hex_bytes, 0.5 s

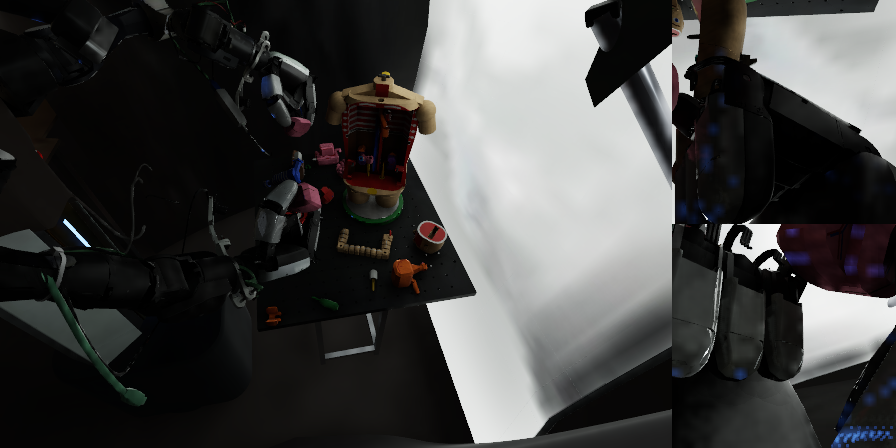R -60 376 380, 76 -60 25, -51 -79 -34, 41, tips 50 112 75, 54 47 80, 28 80 14, 41 79 -2, 54 79 -14. L -86 395 626, 57 20 -79, 67 45 59, 39, tips 39 -107 75, 38 -41 77, 23 -73 15, 37 -72 0, 52 -72 -12. Camera 630, -1 76 65, 100 2 0

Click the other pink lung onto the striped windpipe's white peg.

7FE8008037FE80480CBDA80080080080080080080080080080080080080080080078654590F8C95405FDC58800800800800800800800800800800800800800800800
